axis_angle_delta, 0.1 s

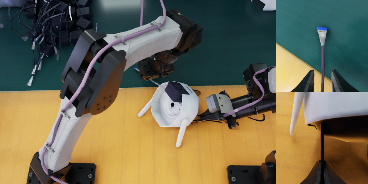R 164 -125 40, -15 89 -44, 99 17 1, 3. L 311 41 37, 2 45 -89, 38 -83 -41, 21. Camera -12 -15 690, 37 11 -92, 2 -99 -11

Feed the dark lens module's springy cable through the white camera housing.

right position: 0.0 0.0 0.0; gripper: 0.0
left position: 0.0 0.0 0.0; rotation: 0.38 -0.83 -0.42 5.9; gripper: 1.2
